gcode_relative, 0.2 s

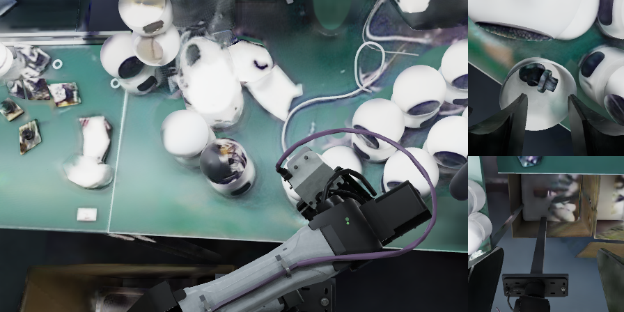R 279 -391 311, 49 -1 -87, -2 -100 0, 87. L 142 212 102, 48 16 -86, 65 -73 22, 38. Camera -2 215 1060, 23 19 -95, 4 -98 -18

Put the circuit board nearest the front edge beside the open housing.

T2 G91 G1 X-0.3 Y6.4 Z12.7 A-5.4 B-3.5 C-0.2 S36.2
